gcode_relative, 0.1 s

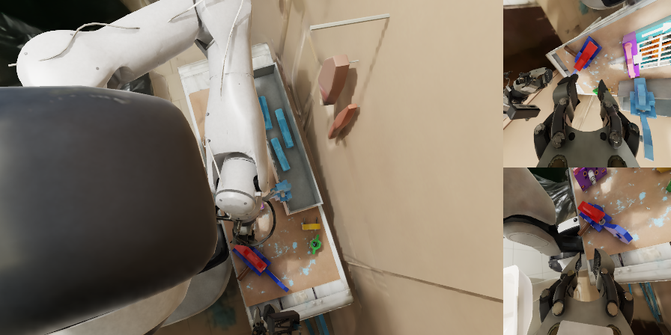R 196 -238 79, -11 80 -59, 90 -17 -41, 22. L 209 -49 140, -5 -37 -93, 38 85 -36, 33. Camera 216 -62 1056, 5 18 -98, 97 -25 0

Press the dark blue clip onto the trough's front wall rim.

T1 G91 G1 X4.2 Y0.5 Z0.0 A0.7 B-1.5 C3.1 S21.7
T2 G91 G1 X-1.6 Y12.9 Z2.6 A-2.6 B3.9 C6.5 S52.4
